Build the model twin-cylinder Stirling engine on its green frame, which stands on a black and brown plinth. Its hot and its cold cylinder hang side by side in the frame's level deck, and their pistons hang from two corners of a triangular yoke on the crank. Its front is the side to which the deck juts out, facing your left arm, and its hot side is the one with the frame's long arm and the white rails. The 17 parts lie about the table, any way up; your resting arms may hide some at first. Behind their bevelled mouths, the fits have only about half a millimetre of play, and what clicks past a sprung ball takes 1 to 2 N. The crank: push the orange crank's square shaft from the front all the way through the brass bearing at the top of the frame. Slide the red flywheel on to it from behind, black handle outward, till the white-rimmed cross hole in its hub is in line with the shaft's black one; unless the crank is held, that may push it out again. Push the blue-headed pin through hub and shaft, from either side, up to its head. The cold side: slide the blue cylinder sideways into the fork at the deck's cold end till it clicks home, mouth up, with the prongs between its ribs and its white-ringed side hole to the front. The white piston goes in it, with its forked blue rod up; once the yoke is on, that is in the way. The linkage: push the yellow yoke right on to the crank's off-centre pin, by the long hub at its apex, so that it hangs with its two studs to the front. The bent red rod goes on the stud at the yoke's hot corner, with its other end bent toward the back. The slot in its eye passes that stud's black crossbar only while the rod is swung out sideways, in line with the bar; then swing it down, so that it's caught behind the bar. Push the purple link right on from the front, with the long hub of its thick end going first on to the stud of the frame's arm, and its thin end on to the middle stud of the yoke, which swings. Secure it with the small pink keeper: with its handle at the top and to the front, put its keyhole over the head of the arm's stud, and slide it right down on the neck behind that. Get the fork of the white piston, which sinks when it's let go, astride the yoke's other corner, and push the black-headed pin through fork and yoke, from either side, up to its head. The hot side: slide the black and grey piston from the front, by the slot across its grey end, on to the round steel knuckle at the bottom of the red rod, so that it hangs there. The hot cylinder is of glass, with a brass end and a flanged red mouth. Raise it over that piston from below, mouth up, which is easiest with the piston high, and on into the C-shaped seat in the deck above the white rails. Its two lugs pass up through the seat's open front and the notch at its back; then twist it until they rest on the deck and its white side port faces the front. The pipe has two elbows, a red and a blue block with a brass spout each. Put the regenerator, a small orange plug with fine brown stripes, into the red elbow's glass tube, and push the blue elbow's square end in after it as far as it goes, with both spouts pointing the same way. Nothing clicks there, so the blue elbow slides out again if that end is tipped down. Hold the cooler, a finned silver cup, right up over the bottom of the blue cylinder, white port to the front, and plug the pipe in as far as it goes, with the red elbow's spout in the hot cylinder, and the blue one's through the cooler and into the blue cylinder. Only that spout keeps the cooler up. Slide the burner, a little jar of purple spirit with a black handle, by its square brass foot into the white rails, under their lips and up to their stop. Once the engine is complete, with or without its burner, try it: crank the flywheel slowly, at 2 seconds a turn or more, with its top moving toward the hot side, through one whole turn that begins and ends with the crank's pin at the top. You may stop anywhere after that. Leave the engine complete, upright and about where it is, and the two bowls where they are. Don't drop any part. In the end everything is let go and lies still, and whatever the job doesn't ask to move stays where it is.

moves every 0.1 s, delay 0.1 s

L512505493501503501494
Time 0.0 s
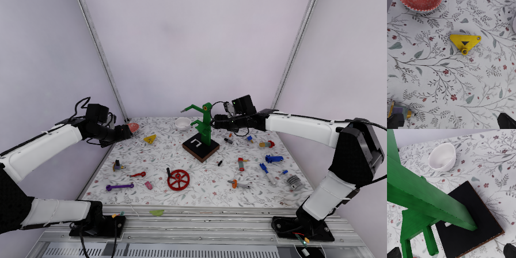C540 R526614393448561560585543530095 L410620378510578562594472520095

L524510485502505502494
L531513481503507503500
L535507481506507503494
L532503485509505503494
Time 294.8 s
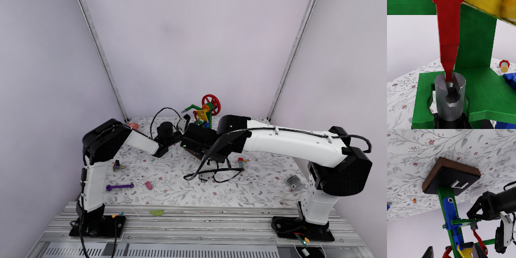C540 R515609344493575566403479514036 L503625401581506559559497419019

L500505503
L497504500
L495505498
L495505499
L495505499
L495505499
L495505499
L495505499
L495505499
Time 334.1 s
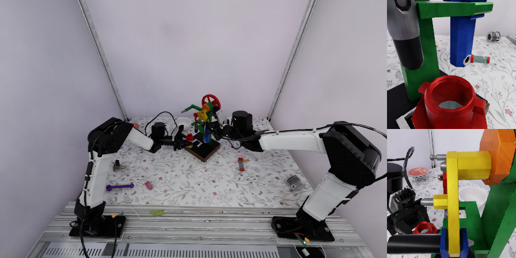C540 R512611388429525566567499574018 L495641390599514504504497400030

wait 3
R500501500499500498500
R498502501498500497500
R498503502497500496500
R497503503496500495500
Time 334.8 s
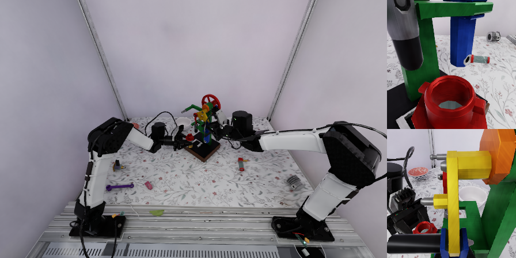C540 R512611388429525565567499574018 L495641390599514504504497400030

R497503503495500495500
R496503503495500494500
R497503503496500495500
R497503503497500496500
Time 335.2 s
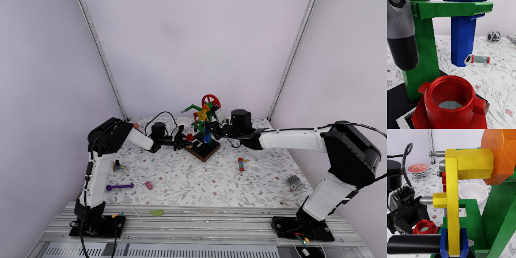C540 R512612388429529565567499574018 L495641390599514504504497400030

R497502502498500497500
R497502502
R497502502
R498502502
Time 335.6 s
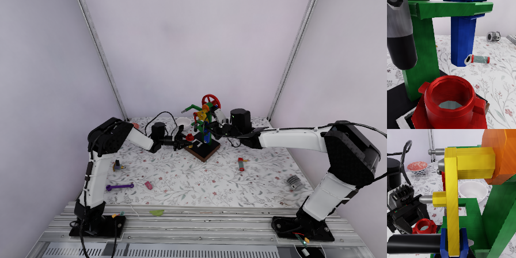C540 R512612388430530564567499574018 L495641390599514504504497400030

R498501502
hold
hold
hold
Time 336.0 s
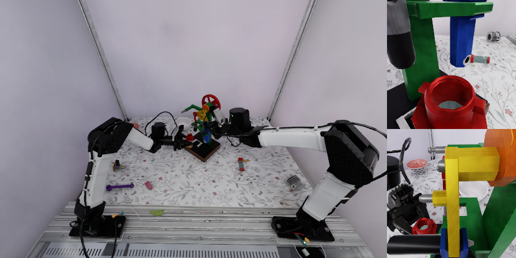C540 R512612389430532564567499574018 L495641390599514504504497400030

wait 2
L501506502500502500490
L503512504500503500490
L506513505500504500490
L509513507500504500490
L509513508499503500490
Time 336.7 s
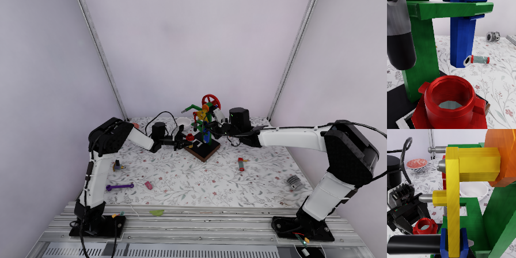C540 R512612389430533564567499574018 L496641391599514503503498400030

L509512508
L509511509
L509510509
L509511509
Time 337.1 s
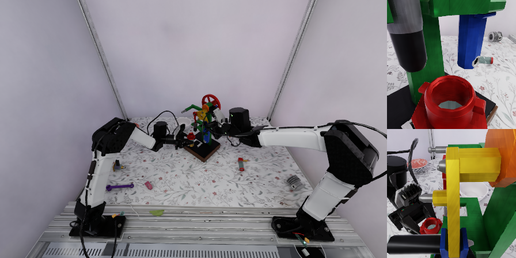C540 R512612389430533564567499574018 L497641394599513503503498400030

L509511509
L510512509
L511512509
L511513508
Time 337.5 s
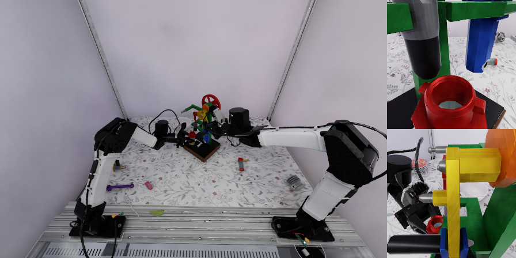C540 R511612389430533564567499574018 L499641397599513503503499400030

L511513507
L510513505
L510512505
L511512505
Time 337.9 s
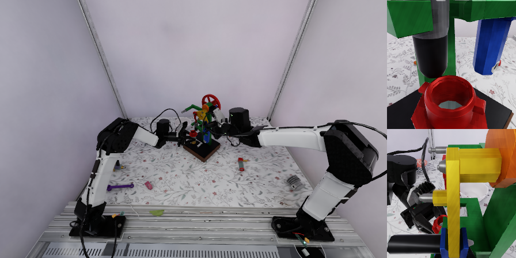C540 R511612389430532564567499574018 L500641399599513503503499400030

L510512505
L509512503
L507512501
L506512500
